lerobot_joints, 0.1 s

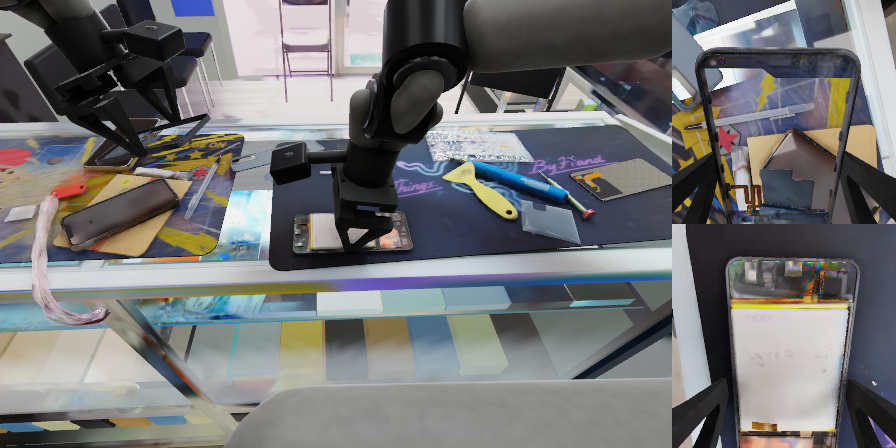R joints -91 32 -78 -118 54 61 -34, 375 38 25, 1 19 -98, 100 4 1, 74. L joints -84 73 -68 -89 25 -10 -90, 454 289 121, -10 -33 -94, -96 27 1, 75. Torso joints 680. Base. Camera 65 62 356, 68 -1 -73, -2 -100 0
{"right_j1.pos": -91.5, "right_j2.pos": 32.4, "right_j3.pos": -78.5, "right_j4.pos": -117.6, "right_j5.pos": 53.9, "right_j6.pos": 61.3, "right_j7.pos": -33.5, "right_grip.pos": 82, "left_j1.pos": -83.7, "left_j2.pos": 72.9, "left_j3.pos": -67.7, "left_j4.pos": -89.0, "left_j5.pos": 24.6, "left_j6.pos": -9.5, "left_j7.pos": -89.9, "left_grip.pos": 83, "t1.pos": 680.0, "forward.pos": 0.0, "left.pos": 0.0, "turn_left.pos": 0.0}

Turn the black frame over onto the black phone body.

{"right_j1.pos": -91.5, "right_j2.pos": 32.4, "right_j3.pos": -78.5, "right_j4.pos": -117.6, "right_j5.pos": 53.9, "right_j6.pos": 61.3, "right_j7.pos": -33.5, "right_grip.pos": 83, "left_j1.pos": -83.7, "left_j2.pos": 72.9, "left_j3.pos": -67.7, "left_j4.pos": -89.0, "left_j5.pos": 24.6, "left_j6.pos": -9.5, "left_j7.pos": -89.9, "left_grip.pos": 77, "t1.pos": 680.0, "forward.pos": 0.0, "left.pos": 0.0, "turn_left.pos": 0.0}
